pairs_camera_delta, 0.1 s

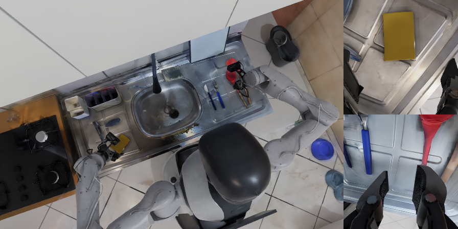R 376 -162 1285, -18 10 98, 89 -41 20, 32. L -313 180 1208, 25 -25 94, 79 62 -4, 105. Camera 1345, 0 -13 -99

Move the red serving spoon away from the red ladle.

R: position x=+11 y=-3 z=+8 rotation rx=+1.5 ry=+2.9 rz=-1.0 grip=-1 | L: position x=+0 y=+0 z=+0 rotation rx=+0.0 ry=-0.1 rz=-0.1 grip=+1
